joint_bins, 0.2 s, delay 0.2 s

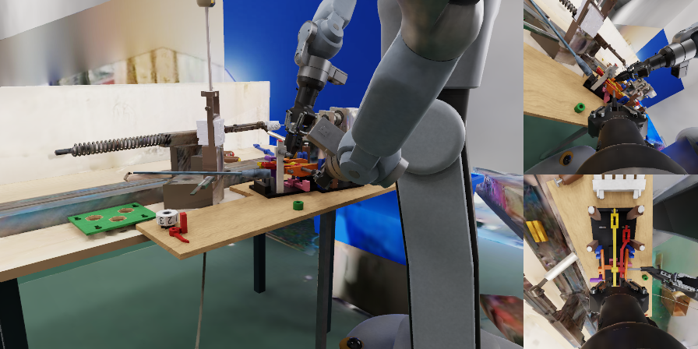R joints 32 60 -97 121 -66 25 -37, 320 0 106, 18 28 -94, -81 58 2, 23. L joints 85 -27 17 -113 -70 -15 13, 220 56 79, 53 -77 -35, -40 -59 70, 15. Camera -71 926 307, 44 -86 -25, -89 -45 0

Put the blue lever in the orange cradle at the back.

134 121 130 133 141 127 118 57 129 129 128 128 128 127 128 0
